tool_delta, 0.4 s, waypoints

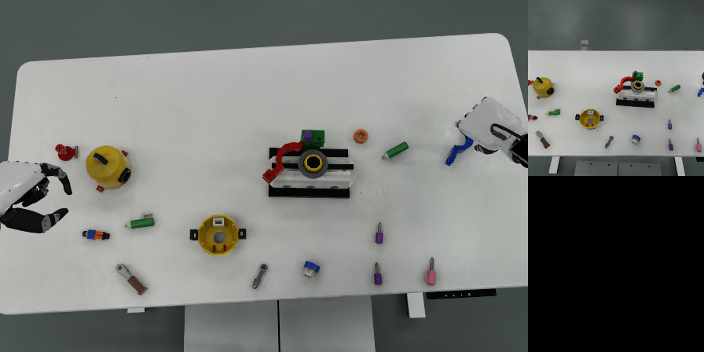R 428 906 363, -3 100 -1, -53 0 85, 29, tips -42 125 188, -45 174 205, -49 122 151, -69 128 142, -89 134 133. L -320 740 190, 65 76 -1, 11 -9 99, 22, tips 37 99 198, 41 158 210, 44 111 155, 65 115 148, 87 119 142. Camera 959, 0 95 30, 100 0 0

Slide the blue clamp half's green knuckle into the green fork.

R495498540501497500505t500500500i500500500 L500500500500500500503t500500500
